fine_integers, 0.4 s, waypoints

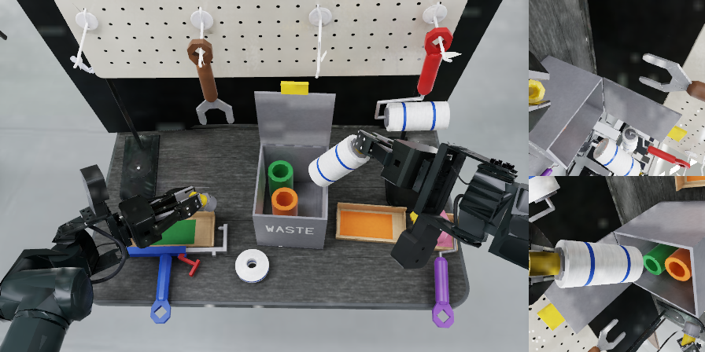R 555 -129 286, 74 50 -45, -21 81 55, 22. L 535 176 146, 53 -83 -17, -75 -55 37, 23. Camera 145 -1 865, 52 5 -85, 1 -100 -5
55451,-12887,28591,687,21264,7678,2202,53499,17610,14555,18375,-5862,12426,2344

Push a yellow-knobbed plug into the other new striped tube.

50698,-5002,25085,809,18784,13386,0,47502,21003,17406,14250,-2494,13222,0
